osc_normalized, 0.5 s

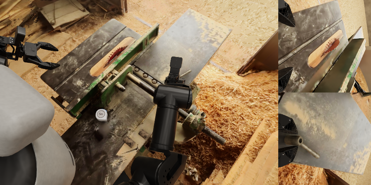R 687 0 27, 64 27 -72, 55 -82 17, 28. L 262 448 102, 74 -29 -60, -38 -92 -2, 92. Camera 223 -247 844, 28 35 -90, 78 -63 0

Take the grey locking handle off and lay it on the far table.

[0.002, 0.001, 0.009, -0.001, -0.003, 0.009, -0.22, 0.000, 0.000, 0.000, 0.000, 0.000, 0.000, -1.00]
